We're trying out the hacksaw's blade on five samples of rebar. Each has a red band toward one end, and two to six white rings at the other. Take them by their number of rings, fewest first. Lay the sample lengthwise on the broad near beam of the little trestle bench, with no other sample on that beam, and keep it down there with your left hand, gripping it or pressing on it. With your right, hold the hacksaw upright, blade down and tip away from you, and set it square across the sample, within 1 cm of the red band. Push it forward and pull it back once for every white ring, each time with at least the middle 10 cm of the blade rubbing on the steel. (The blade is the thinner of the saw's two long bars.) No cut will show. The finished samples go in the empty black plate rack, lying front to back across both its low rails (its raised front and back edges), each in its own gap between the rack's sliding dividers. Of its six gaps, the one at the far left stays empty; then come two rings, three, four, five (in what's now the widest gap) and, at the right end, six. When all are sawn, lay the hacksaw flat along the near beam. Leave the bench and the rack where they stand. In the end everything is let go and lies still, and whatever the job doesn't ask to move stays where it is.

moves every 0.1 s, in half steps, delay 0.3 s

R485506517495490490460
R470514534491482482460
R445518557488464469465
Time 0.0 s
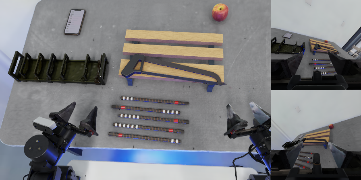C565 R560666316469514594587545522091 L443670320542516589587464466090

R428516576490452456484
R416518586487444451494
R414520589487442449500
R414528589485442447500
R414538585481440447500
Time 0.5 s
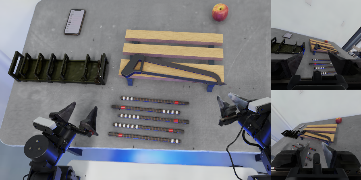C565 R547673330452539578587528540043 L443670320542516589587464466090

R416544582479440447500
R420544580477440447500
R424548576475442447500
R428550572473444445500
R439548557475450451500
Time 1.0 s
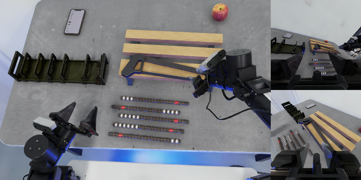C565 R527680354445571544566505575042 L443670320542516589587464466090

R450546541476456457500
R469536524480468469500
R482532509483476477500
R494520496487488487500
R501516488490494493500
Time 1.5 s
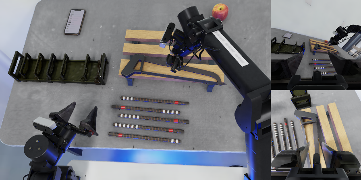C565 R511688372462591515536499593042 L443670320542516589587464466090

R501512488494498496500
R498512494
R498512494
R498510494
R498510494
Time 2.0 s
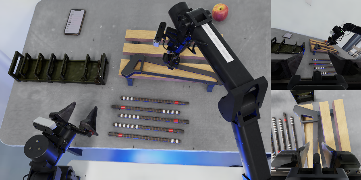C565 R511689372466594510531501595042 L443670320542516589587464466090

R498508496
R498506496
R500504498
hold
hold
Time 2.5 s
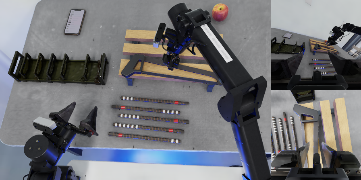C565 R510690372467594509531502595042 L443670320542516589587464466090

hold
R496516502
R492534506500498502500
R494542506
R494538506
R496528504
R496514506
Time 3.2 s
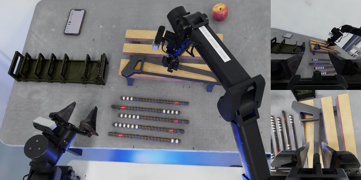C565 R510696372467594507530504595042 L443670320542516589587464466090

R498504506
R498502504
R498502504
R500502504
R500502502
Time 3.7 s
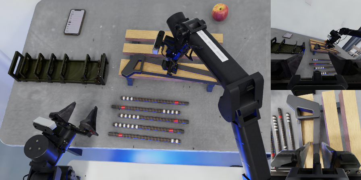C565 R510700372466594507530503595042 L443670320542516589587464466090

R500502502
hold
R500500502500500498460
R500498502500500498460
R502498500500500498472
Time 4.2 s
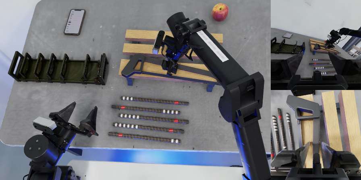C565 R509700372466594508530503595042 L443670320542516589587464466090

R504494498500500498481
R504496498500500498481
R504496498498500498481
R504496498
R504496498
R504496498
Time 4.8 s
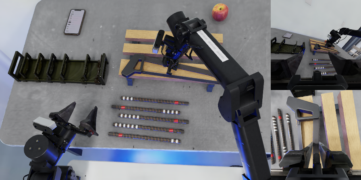C565 R509699373465593508530502595020 L443670320542516589587464466090

R504496498
R504496498
R502498498
hold
hold
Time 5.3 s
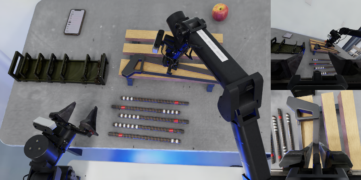C565 R509699372466594508530503595020 L443670320542516589587464466090

R506478496
R510458491
R513452487
R511450489504498506490
R500460496506498508490
R492476500504498508490
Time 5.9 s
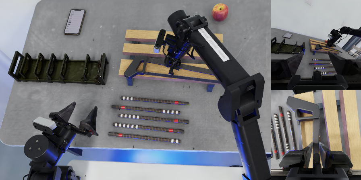C565 R513697370470595505531504595020 L443670320542516589587464466090

R488486503504498508490
R486488503504498508490
R486486505504498508490
R484482507505498510490
R486484505504498508490
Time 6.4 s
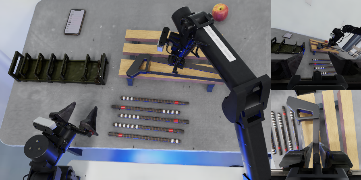C565 R515694369470595506530504595020 L443670320542516589587464466090

R488486503502498508490
R492492500
R494496500
R498498500
hold
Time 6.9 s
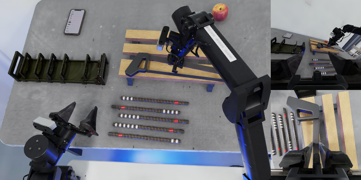C565 R513692370467594507530503595020 L443670320542516589587464466090

R500504498
R500504498
R521504487500494500490
R545504478500488500490
R580502464500480500490
R604500459502474500490
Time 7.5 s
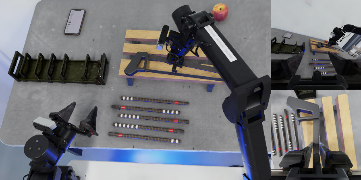C565 R513692369466594507528503596020 L443670320542516589587464466090

R616502450502470500490
R615504446502466500490
R611504440500464502490
R611506436498464502490
R613506432496464500490
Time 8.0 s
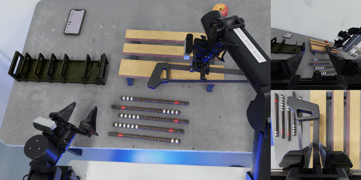C565 R538691359465594501511502599020 L443670320542516589587464466090

R613506430496462500490
R608508428494462500490
R606512426492464500490
R589520433492466498490
R575528438490468499490
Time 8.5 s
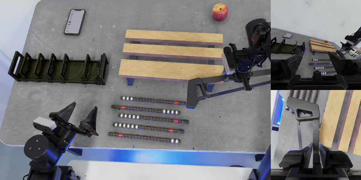C565 R565691347464593496484499599020 L443670320542516589587464466090

R553546449490478499490
R544562454488490499490
R528576466488496497490
R517580475488498497490
R507570480488498497490
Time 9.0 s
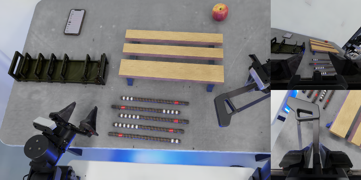C565 R581699339464593491467497594020 L443670320542516589587464466090

R507558478488500499490
R505544476488500499490
R503538472488500499490
R503524472486500499490
R501514472486500499490
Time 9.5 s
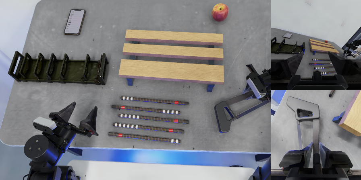C565 R583713339465593491467496594020 L443670320542516589587464466090

R501508472486500499490
R503506472486500499490
R500506470486500499490
R500506470486500499490
R501504474488500499490
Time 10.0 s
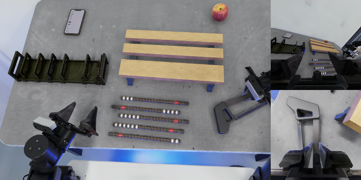C565 R583715339465593491467496594020 L443670320542516589587464466090

R501502482492500498490
R501502490
R502502494
R500500498
hold
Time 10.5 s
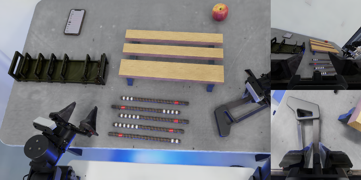C565 R583716336465593486466501594020 L443670320542516589587464466090

hold
hold
hold
R500502500500500500540
R500504500500500500540
R502480502500502498540
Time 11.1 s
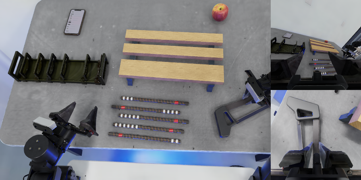C565 R583716336465593486467502594020 L443670320542516589587464466090

R504456506502504496531
R492452498497530486517
R479466489493556478507
R471488481484578471500
R473500483484590467500
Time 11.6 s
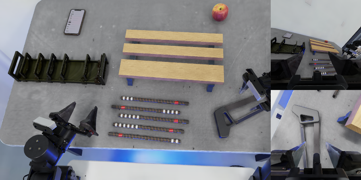C565 R582709335465593486473505596076 L443670320542516589587464466090

R473504485484594463500
R473502485486596463500
R471502485486598463500
R471502485488598463500
R471502485488596463500
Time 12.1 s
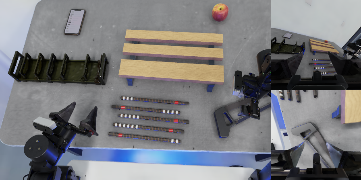C565 R572707327480597487539520590077 L443670320542516589587464466090

R471500483488596463500
R475500485490586466500
R480502491492576470500
R488502501497556478500
R494500506501538482500
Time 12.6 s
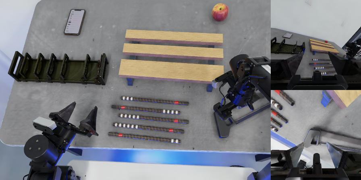C565 R563706320497598479592512538077 L443670320542516589587464466090

R503500512503520488500
R505502516506508494500
R507502518508502496500
R507502518510500495500
R509502518510498495500
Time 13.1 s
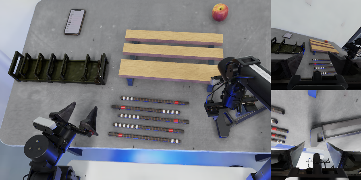C565 R560706317500596473599503511077 L443670320542516589587464466090

R509504518508498496500
R507502514506498496500
R505502510
R502502506
R500500504
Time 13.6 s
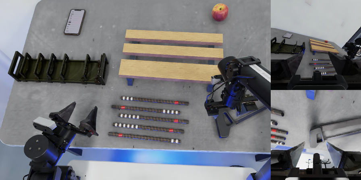C565 R561706318501597475599502511077 L443670320542516589587464466090

hold
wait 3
R500520502
R502540502
R502548500
R502544498
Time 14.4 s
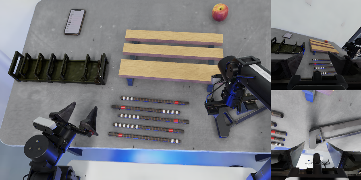C565 R561707320502597477599501511077 L443670320542516589587464466090

R500534500
R500528498
R502516498
R502508496
R502504496
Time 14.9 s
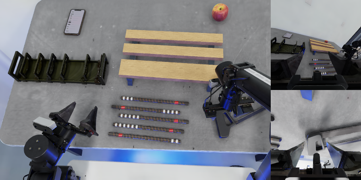C565 R561716320502597477599501511077 L443670320542516589587464466090

R502502496
R502502496
R502502496
R500502496
hold
hold
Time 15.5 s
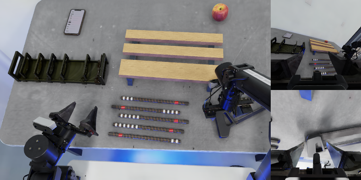C565 R562717320502597477599501511077 L443670320542516589587464466090

R500504500
R500506500
R500504500
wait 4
R500500500500500500460
R500496500500500500460
R498496500500500502460
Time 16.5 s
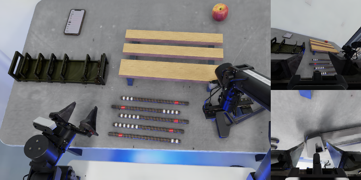C565 R562717319502597477599501511077 L443670320542516589587464466090

R500496500500500500460
R500496500500500500460
R500496500500500500460
hold
hold
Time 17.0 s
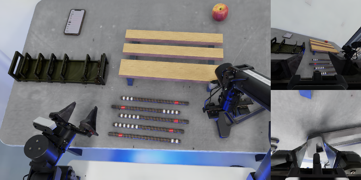C565 R562717319502597477599501511056 L443670320542516589587464466090

hold
R500478500504500500490 L510508501492492498460
R500460498508498500490 L518516505486482497460
R498434494516490503490 L525532511474464493460
R495422490522484507490 L527538515466450492473
R493426488535476516490 L533538514461438490485
R491438488543468524490 L537536514461434486495
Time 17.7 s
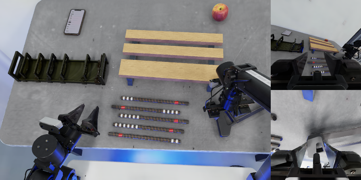C565 R561711319500598482599502513056 L448674319537525589588461475046

R490444495549464527490 L546542502463434484500
R486442503554464529490 L552548489461436484500
R482440505554462533490 L551548479459436486500
R480440503552460535490 L547544474457436486500
R478444503546456540490 L546546464455438488500
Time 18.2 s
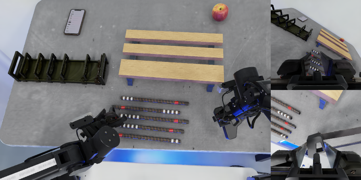C565 R560697315483598512593511536056 L462685320501555584586457528031

R476446503540452544490 L550548455453440490500
R472448499537448548490 L554548451454442492500
R470448494537446550490 L553548447454442494500
R470446494537448550490 L553546447454444496500
R472442495539450550490 L551544447454448498500
